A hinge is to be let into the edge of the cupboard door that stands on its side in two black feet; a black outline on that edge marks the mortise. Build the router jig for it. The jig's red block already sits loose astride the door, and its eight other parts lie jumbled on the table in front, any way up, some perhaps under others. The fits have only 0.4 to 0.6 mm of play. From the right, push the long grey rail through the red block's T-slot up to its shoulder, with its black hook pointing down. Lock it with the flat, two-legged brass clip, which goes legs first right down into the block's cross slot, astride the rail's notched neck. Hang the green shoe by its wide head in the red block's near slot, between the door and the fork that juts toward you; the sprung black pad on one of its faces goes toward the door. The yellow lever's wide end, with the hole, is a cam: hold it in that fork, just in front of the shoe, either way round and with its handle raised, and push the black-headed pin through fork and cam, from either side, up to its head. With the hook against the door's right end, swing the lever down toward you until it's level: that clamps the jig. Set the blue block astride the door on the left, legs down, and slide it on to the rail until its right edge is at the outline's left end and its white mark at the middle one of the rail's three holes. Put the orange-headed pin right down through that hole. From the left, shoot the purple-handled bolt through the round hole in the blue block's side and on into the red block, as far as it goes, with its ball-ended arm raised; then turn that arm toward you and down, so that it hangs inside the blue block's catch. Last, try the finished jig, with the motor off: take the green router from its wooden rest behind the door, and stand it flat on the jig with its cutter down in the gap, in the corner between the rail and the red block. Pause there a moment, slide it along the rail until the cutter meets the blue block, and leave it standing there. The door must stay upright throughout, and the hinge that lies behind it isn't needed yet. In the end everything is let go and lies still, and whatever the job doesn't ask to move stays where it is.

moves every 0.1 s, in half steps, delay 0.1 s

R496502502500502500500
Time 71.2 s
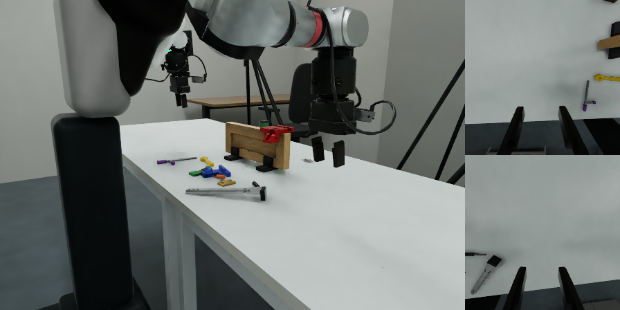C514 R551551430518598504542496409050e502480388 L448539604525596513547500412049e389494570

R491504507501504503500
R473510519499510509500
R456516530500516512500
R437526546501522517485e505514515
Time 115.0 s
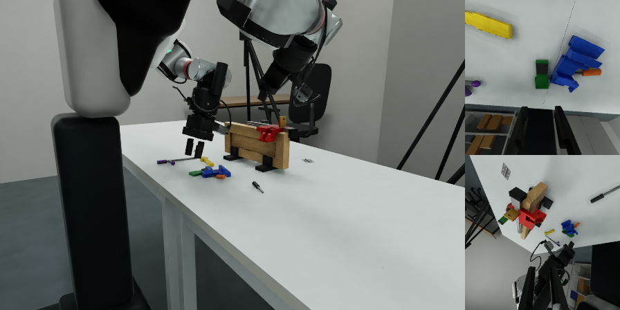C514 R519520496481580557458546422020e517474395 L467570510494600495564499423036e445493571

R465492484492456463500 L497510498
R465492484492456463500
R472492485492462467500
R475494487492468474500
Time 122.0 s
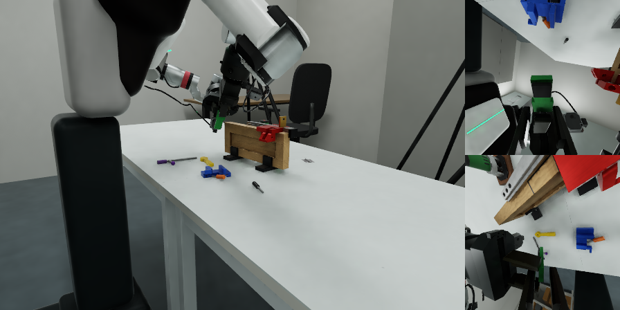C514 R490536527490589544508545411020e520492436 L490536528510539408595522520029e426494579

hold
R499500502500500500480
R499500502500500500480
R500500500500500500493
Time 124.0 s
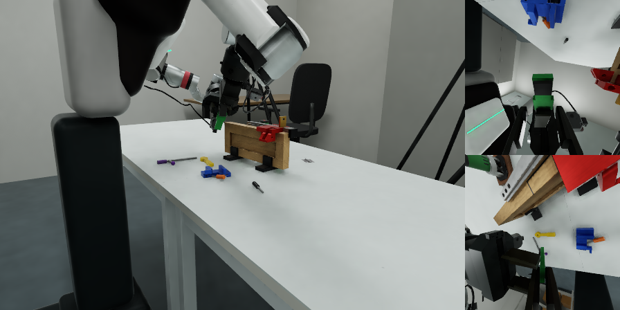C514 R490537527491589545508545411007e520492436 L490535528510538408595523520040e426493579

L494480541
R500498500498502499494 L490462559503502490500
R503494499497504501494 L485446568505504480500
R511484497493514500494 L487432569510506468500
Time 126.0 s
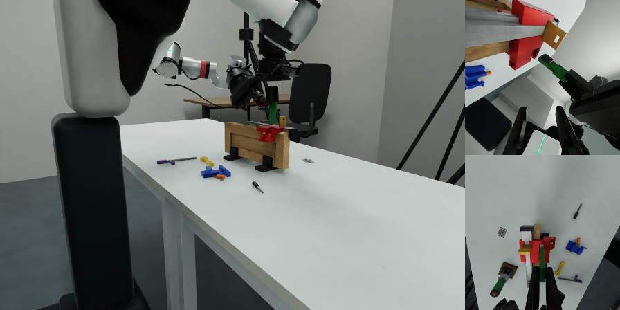C514 R529528520511599488423500436007e533473456 L513527529534540415564424491040e440491577

R509500493
R504500498
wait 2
R501504498498504499494
R501508498
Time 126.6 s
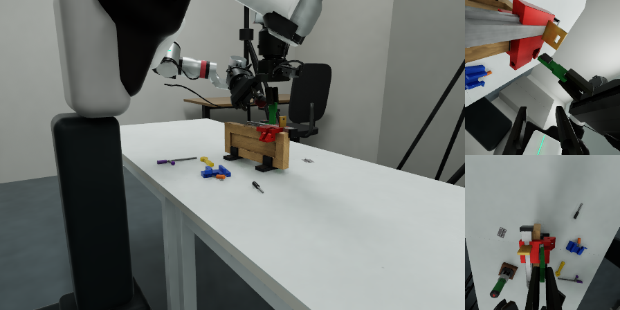C514 R530528520512598486422501437007e534470456 L513528528534540415564424490040e440491577

R500512500
R500516500500502500494e511478497
R498516499e514472497
R507510497
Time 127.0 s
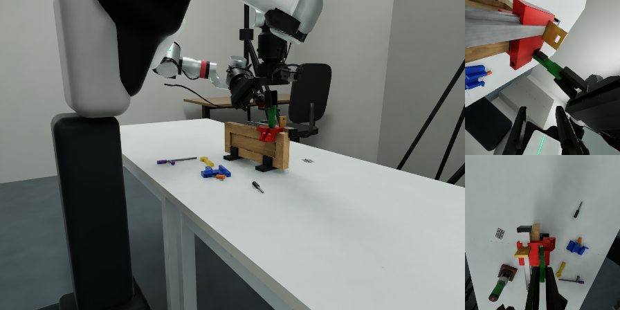C514 R530531520512598486421501438007e535468455 L513528528534540415564424490040e440491577

R503508499
R501506498
R501504498e504488500
Re504488500
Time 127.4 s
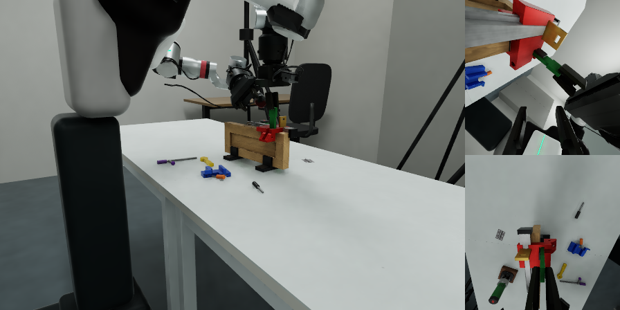C514 R530532520512598486421501438007e536467455 L513528528534540415564424490040e440491577

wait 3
R500502500
R500506500
R500518500
R501528498
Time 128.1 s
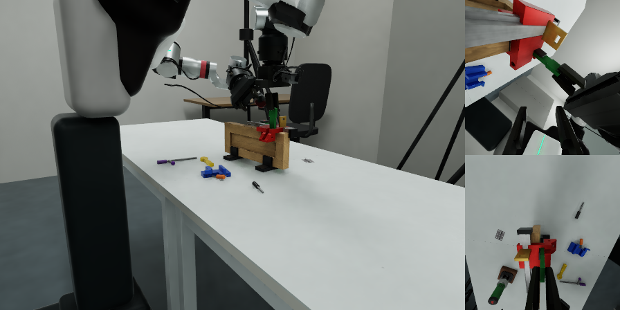C514 R530533520512598486421501438007e536466455 L513528528534540415564424490040e440491577

R499534497e499502502
R498534499e499502502
R500526500
R500518500
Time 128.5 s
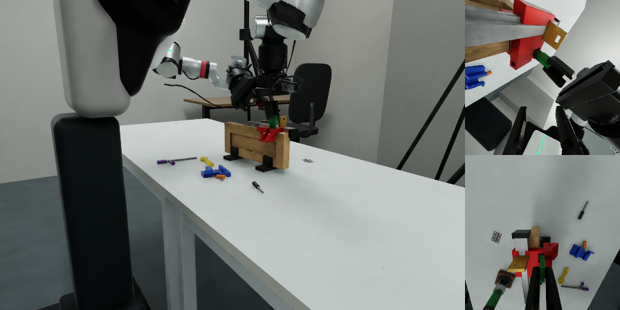C514 R530540520512598486421501439007e535467455 L513528528534540415564424490040e440491577

R500512500
R500508500
R500506500
hold
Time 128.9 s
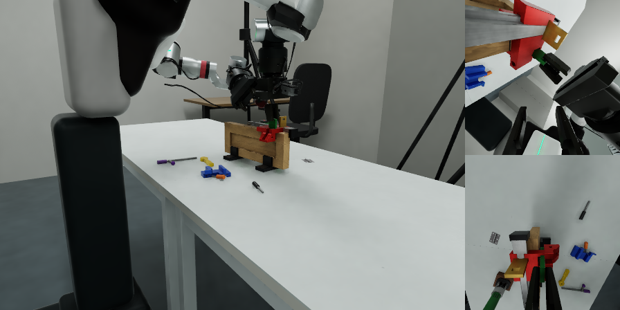C514 R530541520512598486421501439007e535468455 L513528528534540415564424490040e440491577

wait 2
R500502500500500500514
R500502500500500500509
R498502499500500500505
hold
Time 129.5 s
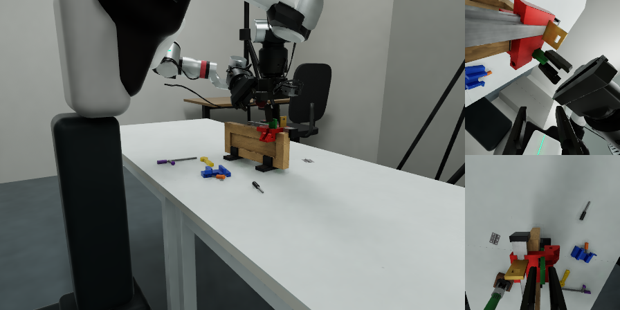C514 R531541519512598486421501439016e535468455 L513528528534540415564424490040e440491577

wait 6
R499496502 L497504501502498501500
R499494502 L495506501505496503500
R497478501500498500500 L486516503515488509500
R498464499500496500500 L481526505525482513500
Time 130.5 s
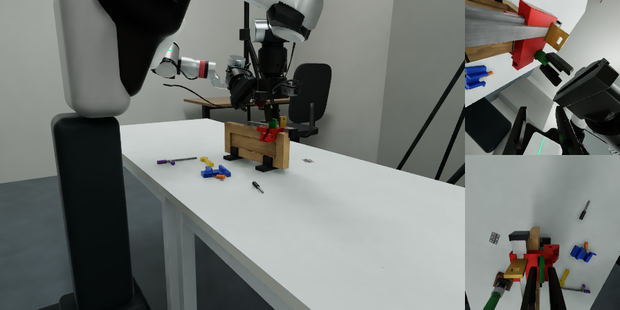C514 R530540519512598486421500438016e536467455 L513529529537546419568427490040e436491579

R504462486500484500500 L468538507534478518490
R509466470501474503500 L464542506538474523490
R515482448501462503514 L461544507539474524494
R520498432501452503514 L461544507540472522500
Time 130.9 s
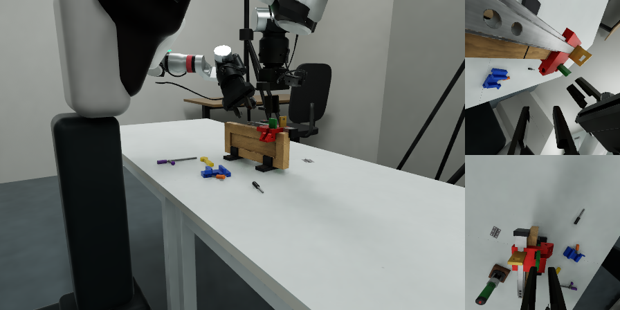C514 R531533514513599489435500424021e538463448 L507538530541571443581443487030e426489584

R520510421500450504508 L461542507542472523500
R521514419500450504500 L460542504542474523500
R521514419500450504500 L463540503540474522500e507516485
R521514419500448504500 L463540503540474522500e515530472
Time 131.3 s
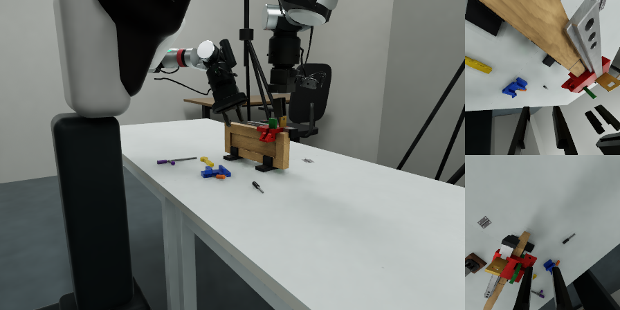C514 R535536498513599495470499405029e540460433 L500547533536591478592462491030e424488585

R521514419500448504500 L464540502539472524500
R519514418500450504500 L465538500539472524500
R519512418498450503500 L468536499539474524500
R519512418498450503500 L466538498539474524500
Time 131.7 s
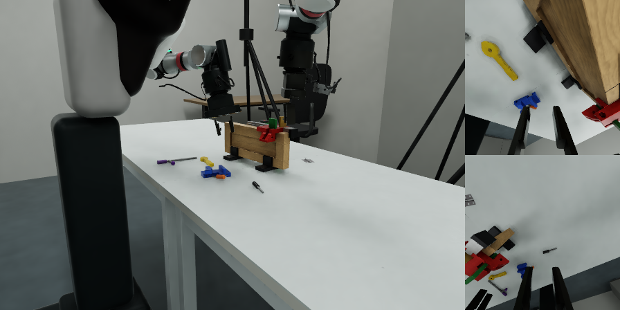C514 R539538482511599500510499401029e538455420 L492556534519597513598480504030e430494577

R520512421500448504500 L466540503542472523500
R521514419500448504500e482484448 L466540503541472525500
R518514420500450504500e480486451 L467538501539472524500
R517512421500452504500 L467538501539472524500
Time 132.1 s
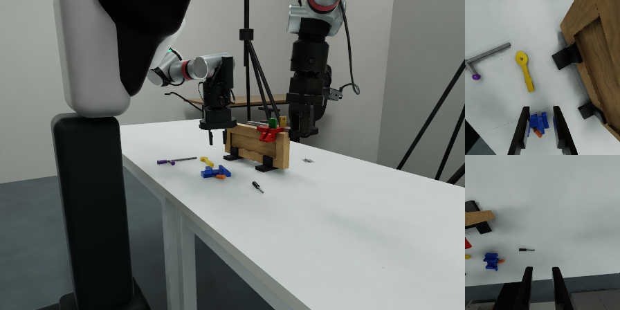C514 R543541466507600504549500413029e536451409 L484565536496590544597494522030e441499564

R517510433498460503500 L469532500534476521500e564490455
R515508444498468503500 L477524503529480517500e568476468
R509506466501482503500 L491514507519490511500
R507504481500492500500 L496506502509496505500
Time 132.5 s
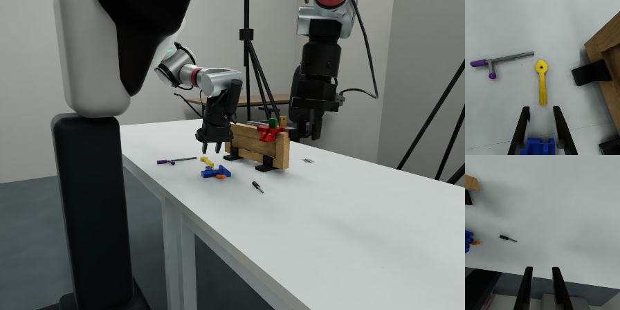C514 R545543455503600505568502427029e533448404 L479570536477577559593500536030e451498556

R502502492 L497502501
R502500497 Le512490503
Le513490505
L500500504
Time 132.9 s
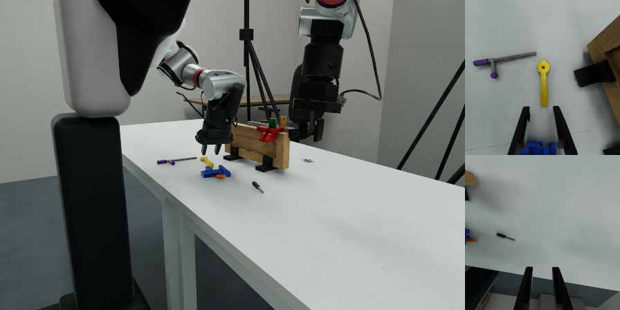C514 R545543454503600506570502428029e533447403 L479571536476576560593500537030e453497554

hold
hold
hold
hold
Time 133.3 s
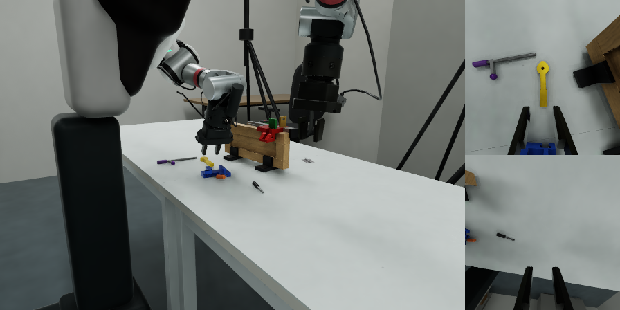C514 R545543454503600506570502428029e533447403 L479571536476576560593500537030e453497555

hold
hold
hold
L501506503
L500514504
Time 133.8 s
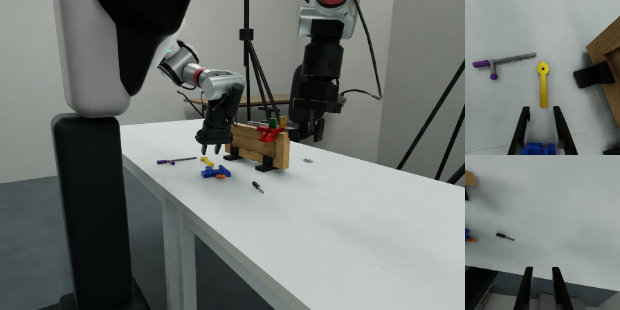C514 R545543454503600505570502428029e533447403 L479571536476576560593500537030e453497555

L496530511
L493544515e512492500
L493540512e516490500
L500526516
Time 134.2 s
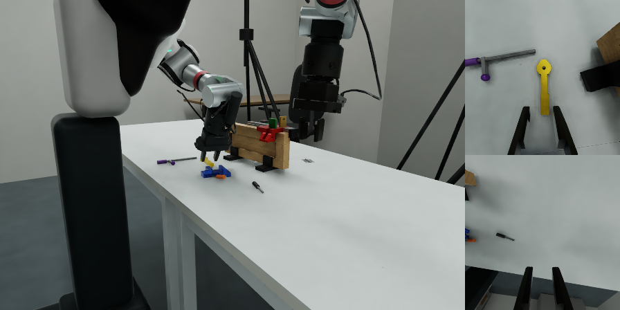C514 R545543454503600505570502428029e533447403 L478578539476577560593500537030e454497555

L500516507
L499508502
hold
Le510494499
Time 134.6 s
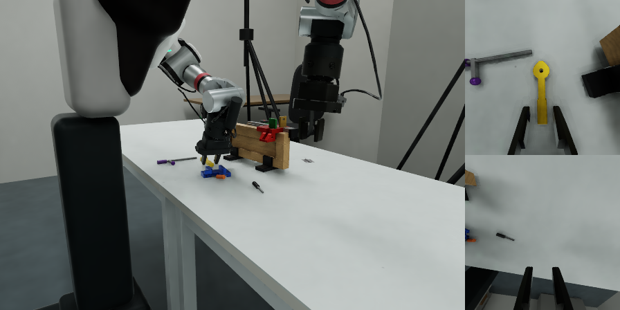C514 R545543454503600505570502428029e533447403 L478580540476576560593500537030e455496555

L500502500502500501478e510494499
L502500504503500499478
L498500499500500500489
L497500498499498502493
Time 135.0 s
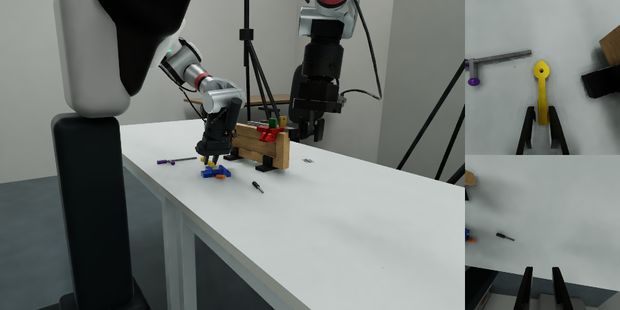C514 R545543454503600505570502428029e533447403 L478581540476576560593500537015e456496555

L500500500500498500493
L502500501501500498493
hold
hold
